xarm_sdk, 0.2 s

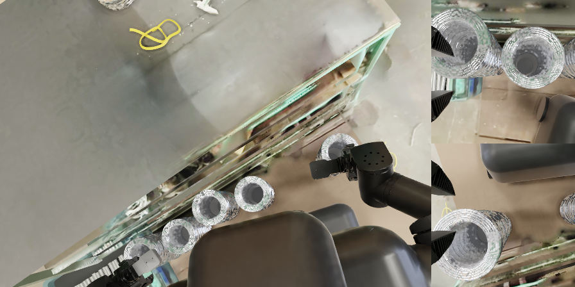R 197 -250 -422, 0 0 -100, 100 -10 0, 45. L 79 462 -412, 1 0 -100, -95 -31 -1, 45. Camera 147 -58 853, 19 14 -97, -30 -94 -19
right.set_servo_cartesian([197.3, -249.7, -421.6, 179.9, 0.2, 84.3])
right.set_gripper_position(405)
left.set_servo_cartesian([78.6, 462.1, -412.4, -179.6, -0.2, -72.1])
left.set_gripper_position(403)

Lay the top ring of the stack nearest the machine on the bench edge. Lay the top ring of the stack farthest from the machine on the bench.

right.set_servo_cartesian([201.4, -245.8, -441.5, 180.0, 0.1, 84.2])
right.set_gripper_position(402)
left.set_servo_cartesian([78.7, 468.8, -429.1, -179.7, -0.2, -72.0])
left.set_gripper_position(399)
